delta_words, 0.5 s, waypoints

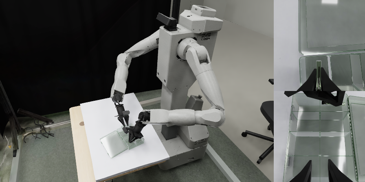R -80 1056 1097, 33 76 -55, -86 0 -51, 24. L -44 1080 965, -45 86 -22, -44 -1 90, 7. Camera 1131, 0 56 83, 100 0 0

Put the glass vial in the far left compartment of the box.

R left 1 down 3 away 2 tipaway 0 close 1 L right 1 down 22 near 2 tipaway 0 close 4
